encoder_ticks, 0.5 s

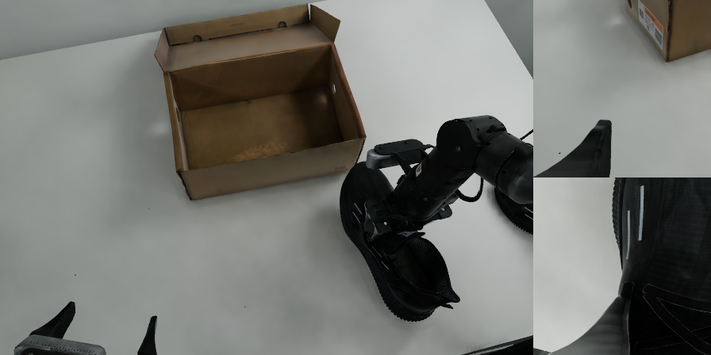R joints 14 86 -57 18 66 0, 242 -184 109, -10 22 -97, 8 -97 -23, 81. L joints -26 16 -17 7 33 -1, 177 242 187, 82 -28 -50, -37 -93 -9, 100. Camera 40 67 810, 42 -10 -90, -22 -98 0
2205,3025,1395,2254,2794,2047,81,1753,2225,1851,2126,2421,2036,100

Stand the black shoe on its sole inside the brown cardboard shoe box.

2234,2899,1352,2270,2777,2457,41,1556,2482,1604,2299,2550,2013,100
